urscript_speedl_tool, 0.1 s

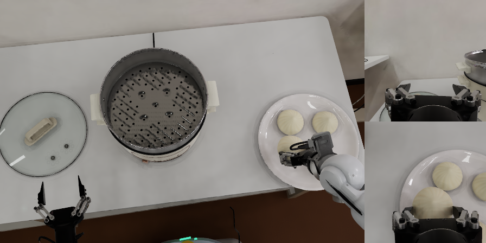R 330 1164 290, -12 90 42, 96 1 26, 77. L -315 1031 175, -22 15 96, 97 11 20, 90. Camera 1241, 0 95 31, 100 0 0

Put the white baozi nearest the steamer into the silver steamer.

speedl(in_tool([0.145, -0.146, -0.115, 0.05, 0.01, -0.13]), a=5) # right
rq_move(43) # right
speedl(in_tool([0.000, 0.000, 0.000, 0.00, 0.00, 0.00]), a=5) # left
rq_move(0) # left
